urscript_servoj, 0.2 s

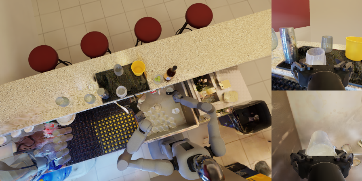R joints 4 71 -95 57 -44 9 -32, 631 -186 80, 43 -4 -90, 9 100 0, 102. L joints -20 -19 40 -115 -113 24 -68, 637 359 720, 93 25 -26, 26 -97 0, 101. Camera 449 338 1949, 17 -5 -98, -29 -96 0
servoj([0.0750, 1.2454, -1.6515, 0.9990, -0.7743, 0.1646, -0.5527]) # right
rq_move(0) # right
servoj([-0.3467, -0.3327, 0.6895, -2.0151, -1.9683, 0.4133, -1.1911]) # left
rq_move(2) # left

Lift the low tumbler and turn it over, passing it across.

servoj([0.0917, 1.2267, -1.6495, 1.0420, -0.7705, 0.1563, -0.5696]) # right
servoj([-0.3431, -0.2987, 0.6879, -2.0148, -1.9619, 0.4217, -1.1558]) # left
rq_move(1) # left
